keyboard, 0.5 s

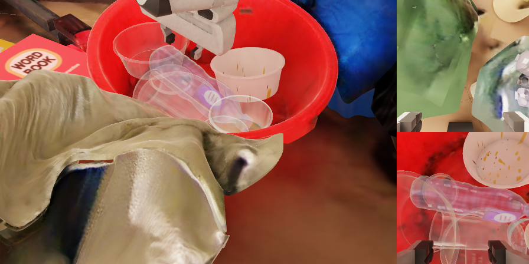R -27 581 886, -11 99 10, 80 15 -58, 52. L -397 317 -293, -2 100 4, 51 -3 86, 77. Camera 781, 0 68 74, 100 -1 0

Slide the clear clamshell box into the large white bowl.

R> a2 f14 w2 x12
